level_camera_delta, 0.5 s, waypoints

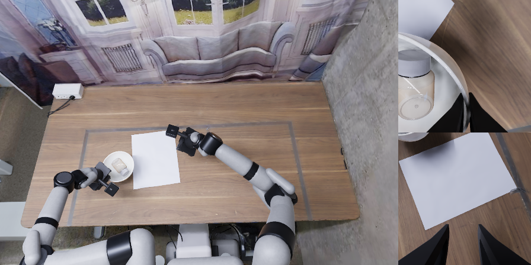R -93 1029 454, -55 82 17, 28 -1 96, 30. L -409 1129 347, 15 97 20, -60 25 -76, 5. Camera 1221, -1 89 45, 100 1 0

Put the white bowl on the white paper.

R500500500500500500499 L597504553500500500495
